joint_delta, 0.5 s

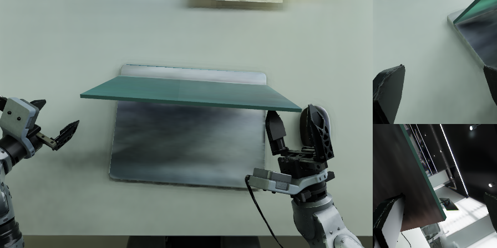R joints 11 -62 23 -51 -27 23 -36, 260 -143 245, 91 28 30, -18 -40 90, 80. L joints -5 49 28 -10 -16 45 -56, 294 269 95, 71 -42 -57, -50 -87 3, 79. Camera 144 10 702, 21 0 -98, 1 -100 0

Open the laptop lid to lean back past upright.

R383555513528496566559499 L500500500500500500500501
